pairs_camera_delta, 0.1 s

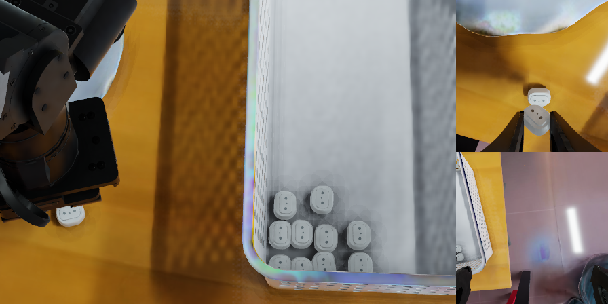R 324 8 496, 12 -10 99, 96 25 -9, 90. L -132 32 752, -1 36 93, 97 -21 9, 19. Camera 770, 0 -34 -94

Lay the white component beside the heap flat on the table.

R: position x=+0 y=+0 z=+0 | L: position x=+8 y=+2 z=-6 rotation rx=+18.5 ry=-3.5 rz=+1.4 grip=-4
